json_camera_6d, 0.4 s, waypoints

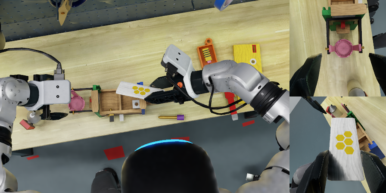R 15 -10 870, -86 17 47, 26 -65 71, 42. L -188 6 917, 49 9 86, 4 99 -12, 65. Camera 1029, 0 -17 -99
{"right": {"position": [0.015, -0.010, 0.870], "rotation": [-0.433, -0.738, -0.518, 0.259, -0.652, 0.712], "gripper": 0.042}, "left": {"position": [-0.188, 0.006, 0.917], "rotation": [0.869, -0.095, -0.486, 0.039, 0.991, -0.125], "gripper": 0.065}}

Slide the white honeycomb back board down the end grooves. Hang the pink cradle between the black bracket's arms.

{"right": {"position": [0.016, -0.010, 0.870], "rotation": [-0.434, -0.737, -0.519, 0.259, -0.654, 0.711], "gripper": 0.000}, "left": {"position": [-0.124, 0.001, 0.881], "rotation": [0.805, 0.157, -0.572, -0.022, 0.971, 0.237], "gripper": 0.046}}
